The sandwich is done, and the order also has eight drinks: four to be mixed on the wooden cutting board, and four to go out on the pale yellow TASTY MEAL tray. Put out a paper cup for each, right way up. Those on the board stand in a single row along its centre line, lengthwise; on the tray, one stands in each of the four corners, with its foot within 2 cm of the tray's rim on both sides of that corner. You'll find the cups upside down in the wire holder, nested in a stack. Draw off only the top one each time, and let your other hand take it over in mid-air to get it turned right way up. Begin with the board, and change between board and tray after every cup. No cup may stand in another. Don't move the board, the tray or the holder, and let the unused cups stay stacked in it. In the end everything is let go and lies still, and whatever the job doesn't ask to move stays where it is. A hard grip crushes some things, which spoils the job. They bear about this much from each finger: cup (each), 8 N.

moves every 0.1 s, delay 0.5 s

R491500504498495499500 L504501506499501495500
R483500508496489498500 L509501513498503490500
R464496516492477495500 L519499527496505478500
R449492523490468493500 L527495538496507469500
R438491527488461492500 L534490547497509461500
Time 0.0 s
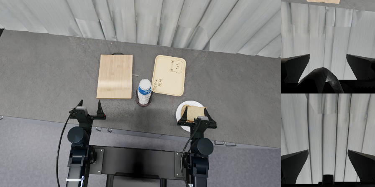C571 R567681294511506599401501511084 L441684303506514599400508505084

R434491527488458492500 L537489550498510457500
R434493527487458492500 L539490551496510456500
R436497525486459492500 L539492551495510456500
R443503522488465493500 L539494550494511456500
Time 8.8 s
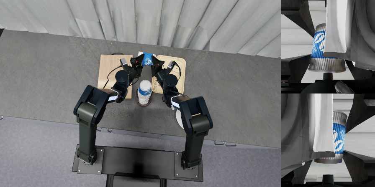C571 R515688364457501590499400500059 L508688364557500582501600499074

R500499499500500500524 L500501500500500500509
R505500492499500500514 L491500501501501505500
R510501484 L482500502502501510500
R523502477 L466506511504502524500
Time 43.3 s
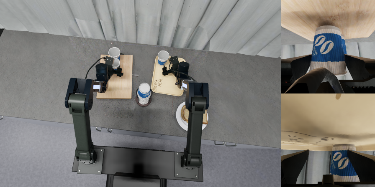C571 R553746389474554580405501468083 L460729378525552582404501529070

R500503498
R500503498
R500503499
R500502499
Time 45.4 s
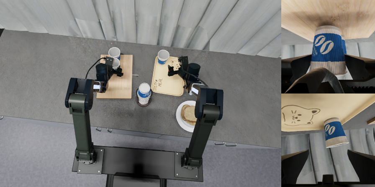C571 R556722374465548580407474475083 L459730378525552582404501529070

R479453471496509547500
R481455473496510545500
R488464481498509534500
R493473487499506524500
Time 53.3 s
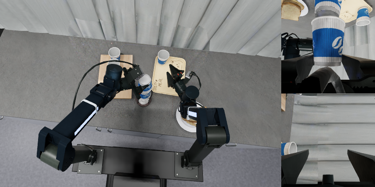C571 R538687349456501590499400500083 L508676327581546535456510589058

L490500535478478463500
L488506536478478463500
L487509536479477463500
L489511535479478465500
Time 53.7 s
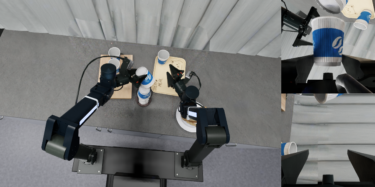C571 R538687349456501590499400500083 L505677338585527545448552568058

L491511533480479465500
R492500501 L500506527486484472500
R485500502 L507503521490487479500
R469500504 L511498512496493489500
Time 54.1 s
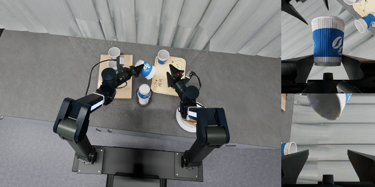C571 R538687349456501590499400500083 L503681350577508563464588532058

R458500507 L511497506499496495500
R457502512 L505497504
R463502517 L502497502
R473502524 L500498502
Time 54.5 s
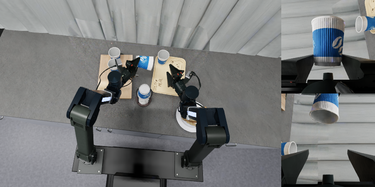C571 R537687349457501590499400500083 L502688361561502579494600502058

R480503529 L500498501
R488504524 L500498501
R491503517 L501498500
R495502509
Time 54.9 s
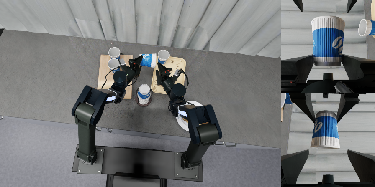C571 R521686352455500589499400499083 L506688363558501581501600498058

R498502504
R498502501
R498502501
R498502501
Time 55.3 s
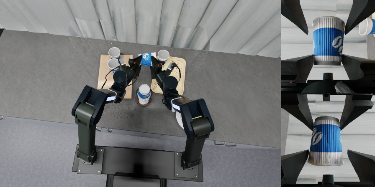C571 R515687361457501590499400500083 L505687364557500582502600499058

R499502501
hold
hold
hold
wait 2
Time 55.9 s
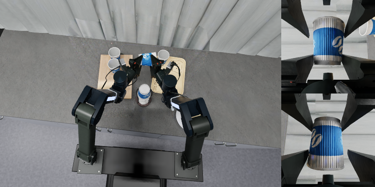C571 R514687363457501590499400500083 L506687363557500582501600499058

hold
R499500500500500501495
R499500500500500501495
R500500500500500501495
R500499500500500501495
R500499500500500501495
R500499500500500500495
R500499500500500500495
hold
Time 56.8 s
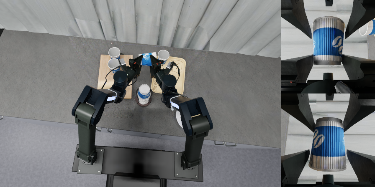C571 R514688363457501590499400501078 L506687363557500582501600499058

hold
hold
L500501500500500500525
L500501500500500500525
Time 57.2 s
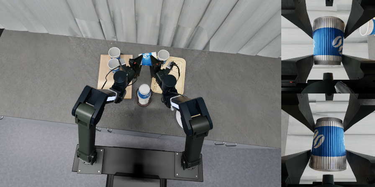C571 R514688363457501590499400501072 L506687363557499582502600500058

L500501500499500500514
hold
hold
hold
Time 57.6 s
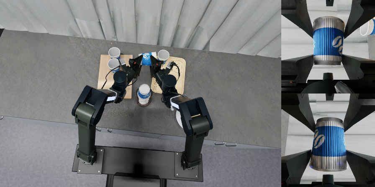C571 R514688363457501590499400501071 L506687363557499582502600500063

hold
hold
R501499500 L499499499
R512501501501500493500 L494499492
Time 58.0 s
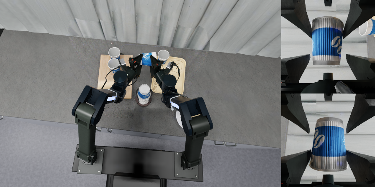C571 R514688363457501590499400501071 L506688363557500582501600499082

R522504501501499486500 L488500485
R540514509501499472500 L474499481
R550524515500498461500 L463499479
R554534525500497452500 L454498482
R551539530501496448500 L453499486
R550546532500495446500 L464499491
R551550532499496445500 L476499493
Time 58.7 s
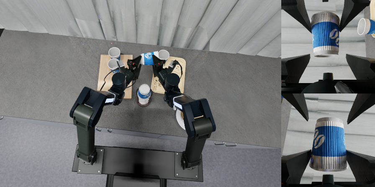C571 R519687364456505590488401500071 L503688360557501582501600498082

R553547532500496446500 L490499495
R553546532500497447500 L497499497
R545547527500497457500 L501499498
R537547522499498466500
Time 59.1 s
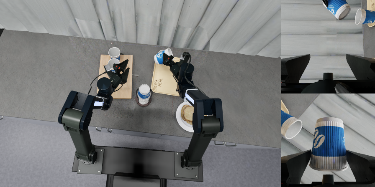C571 R540697374464528589436423499071 L485687355556501583502600498082

R524545514499498481500
R516540509500499491500
R510530506501500497500
R507522506
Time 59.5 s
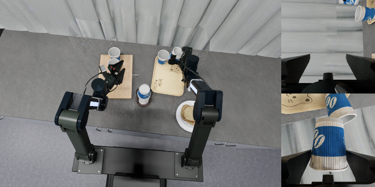C571 R560713386485546587403477495071 L481687354556500583502600499082

R505515505
R504513503
R503510501
R501507500
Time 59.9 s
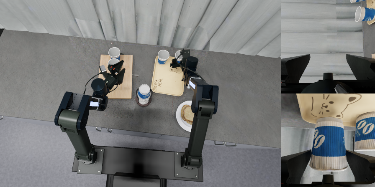C571 R569729390494551586400500493071 L481687354557500582502600499082

R501505500
R501505500
R501505500
R500505500
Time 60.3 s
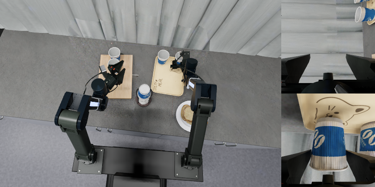C571 R571734392495550586400501494071 L481687353557500582502600499082

R501505500
R500504499
R501503499
R501503499
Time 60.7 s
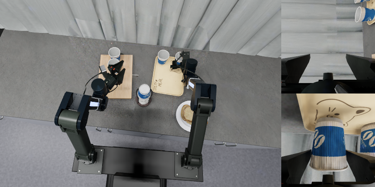C571 R571734392495550586400501494071 L481687353557500582502600499082

R500503499
R500503499
R500503499
R500502499
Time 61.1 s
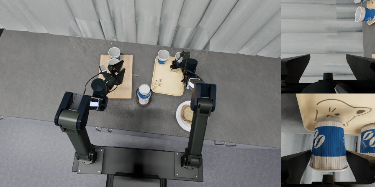C571 R571735392494549587400501493071 L481687353557500582502600499082

R500502499
R500502499
R500502499
R500502499
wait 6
R501497500
R502495499
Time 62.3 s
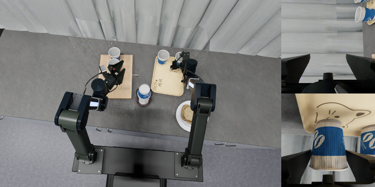C571 R571736392494550586400500493071 L481687353557500582502600499082

R505496498
R507496497
R506498498
R503499499
hold
R500497501
R500497501
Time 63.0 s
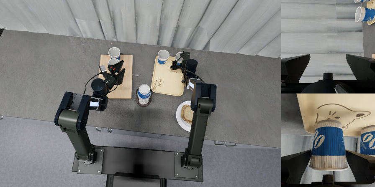C571 R571736391494550586400500493071 L481687353557500582502600499082

R500497501
R500497501
R500497501
R500498501
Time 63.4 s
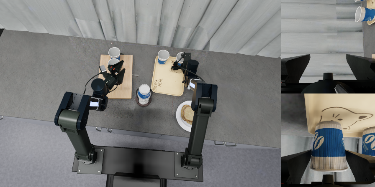C571 R573736391495551586400500494070 L481687353557500582502600499082

hold
hold
hold
hold
R499499500500499500514
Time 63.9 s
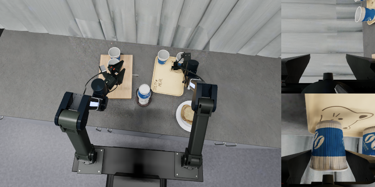C571 R573736391495550586400501494070 L481687353557500582502600499082

R500499500500499500514
R500499500500500500508
hold
hold
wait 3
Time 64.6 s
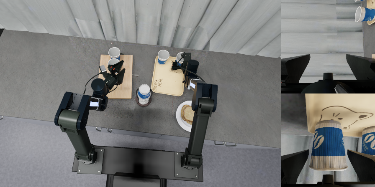C571 R573736391494550586400500493082 L481687353557500582502600499082

R501496495
R501493491
R502482477
R502473464
R495466455501495500500
R485465451501490500500
R471470447501484500500
R462474446501480500500
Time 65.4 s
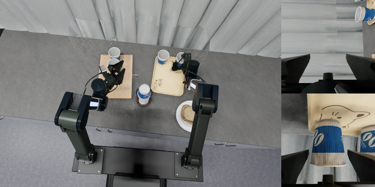C571 R572734387494551586400500493083 L481687353557500582502600499082

R456476446501477500500
R454476445501476500500
R454477443500476500500
R455477442499476500500
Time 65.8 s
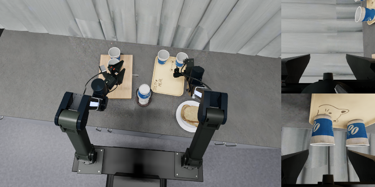C571 R569721370488551585401500486083 L481687353557500582502600499082

R455478442499476500500
R455479441499477500500
R455481443498477500500
R456482446498477500500
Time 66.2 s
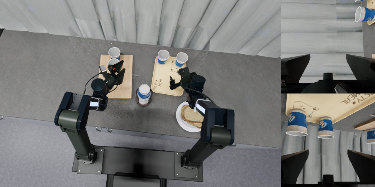C571 R553710349466549580408501460083 L481687353557500582502600499082

R459490462498480500500
R461496477498482500500
R471500493499487500500
R480501503500491500500
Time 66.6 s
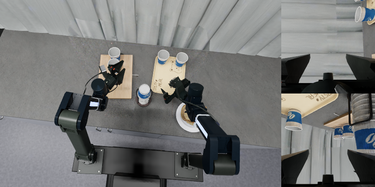C571 R536700329444549567424502435083 L481687353557500582502600499082

R490501503500496501500
R496499501
R498497500
R498498499
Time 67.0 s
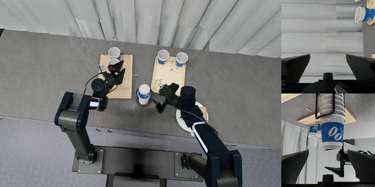C571 R518696317429550549444501417083 L481687353557500582502600499082

R498498499
R498498499
hold
hold
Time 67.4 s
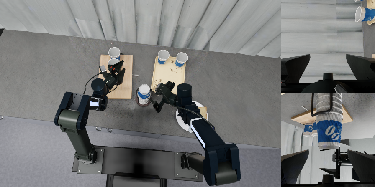C571 R517697319428550548445501416083 L481687353557500582502600499082

hold
R493504504500500500495
R486509508500500500495
R479514513500500500495
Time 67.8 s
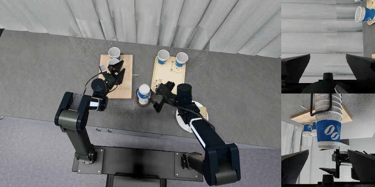C571 R516697318427550547446501416083 L481687353557500582502600499082

R477515516501501500495
R480512515501501499495
R485509513501502499495
R493504508501502500495
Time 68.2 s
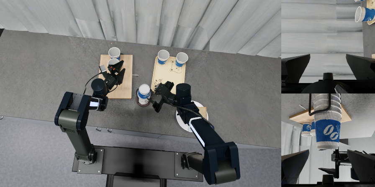C571 R514698319426550546447500415080 L481687353557500582502600499082

R499502504500502500495
R501501502500501500495
R502502502500501499495
R502501502500501499495
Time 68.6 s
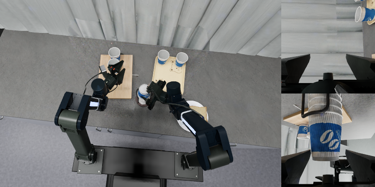C571 R506703323426550545448500414073 L481687353557500582502600499082

R501502501500501499495
R501502500500501499495
R501501500500500500495
hold
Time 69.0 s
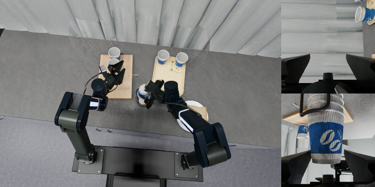C571 R504704324426549546448500415067 L481687353557500582502600499082

hold
hold
hold
R500492499
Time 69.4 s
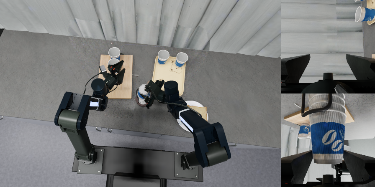C571 R505704325427550546447501415060 L481687353557500582502600499082

R500483499
R499463499
R499447500
R500445500499501501500
R502452500497502502500
R505469507492506510500
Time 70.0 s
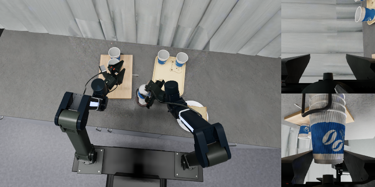C571 R505703325427550546447500415060 L481687353557500582502600499082

R507480514489510518500
R510490523484516528500
R511494529482519534500
R512496533481521537500
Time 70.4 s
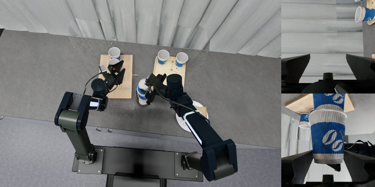C571 R505684326426549547447500415060 L481687353557500582502600499082

R512493534481521538500
R512495534481522539500
R514498534481523539500
R515503534481523539500
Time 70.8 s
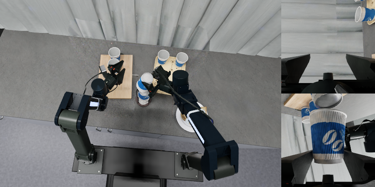C571 R508679331423537552438474426060 L481687353557500582502600499082

R516504534481523539500
R515506533482522538500
R513507532483521537500
R504503528487517529500 L507500500
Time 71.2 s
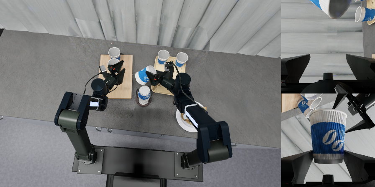C571 R512681343427516566444430455060 L481687353557500582502600499082

R496501523491513522500 L515500500
R491499514496507512500 L531500501
R492499508499504506500 L542501503
R496497504500502502500 L544502509
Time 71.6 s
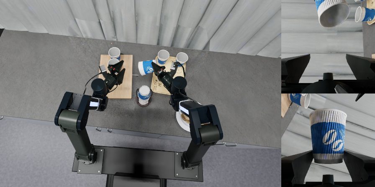C571 R518686355444504583475404489060 L481687353557500582502600499082

R500497503 L539502514
R502498503 L528503522
R501498502 L522503526
R500498501 L514503522
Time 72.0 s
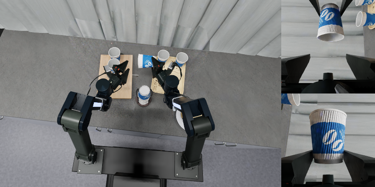C571 R515688362455502589498400501060 L489686353558499581503600499082

R500498501 L510504516
R500498501 L506503508
R501499501 L503503503
L501503501
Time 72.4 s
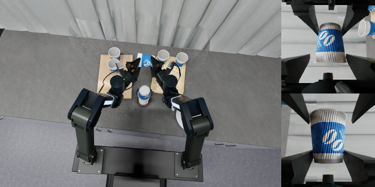C571 R515688362456501590499400501060 L505686359558499582502600500082

L501503502
L501503502
L501502501
hold
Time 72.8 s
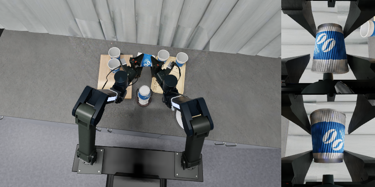C571 R515688363456501590499400501060 L507686363558499582502600499082

hold
hold
L500501500500500500495
L500502500500500500495
L500502500500500500495
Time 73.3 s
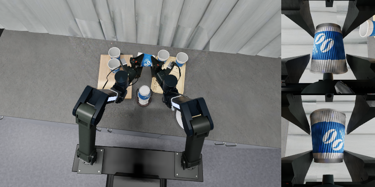C571 R515688363456501590499400501060 L507687363557500582502600499082

L500500500501500500495
L500499500501500500495
L500499500501500500495
L500500500500500500495
hold
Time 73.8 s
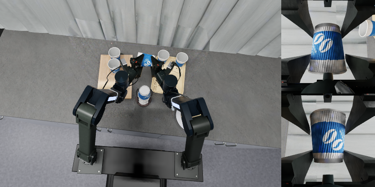C571 R515687363456501590499400501059 L507688363557501582501600498077

hold
R500500500500500500524
R500500500500500500524
R500500500500500500514
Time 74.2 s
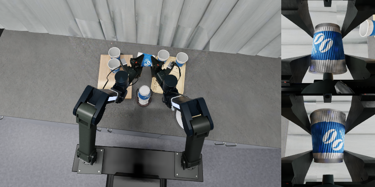C571 R515687363456501590499400501059 L507687363557500582501600500072

hold
hold
hold
hold
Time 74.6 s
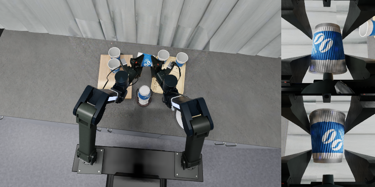C571 R515687363456501590499400501075 L507688363557500582501600499072

hold
R501500499 L499499500
R506501491 L489500500501501506500
R510501484 L479501500503502513500
R524500478 L463508498505503527500
R534500474 L455516495507504537500
R543500477 L452527491508505546500
R545499481 L455534487508506550500
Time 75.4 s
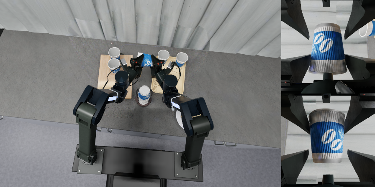C571 R515687362456501590499400501083 L507688363557501582500600499072

R535499487 L456536485508507553500
R523499490 L456536485509508553500
R508500493 L455535486509507552500
R501500495 L454535487509506552500
